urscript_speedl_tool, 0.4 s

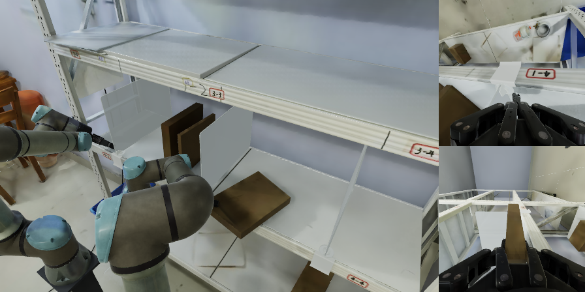R -15 718 613, 98 0 -20, 0 100 0, 33. L -494 746 999, 66 70 28, -63 32 71, 0. Camera 778, 0 60 80, 100 0 0

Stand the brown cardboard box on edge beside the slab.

speedl(in_tool([0.019, -0.011, -0.018, -0.10, 0.00, 0.12]), a=5) # right
rq_move(255) # right
speedl(in_tool([0.000, 0.000, 0.000, 0.00, 0.00, 0.00]), a=5) # left
rq_move(255) # left
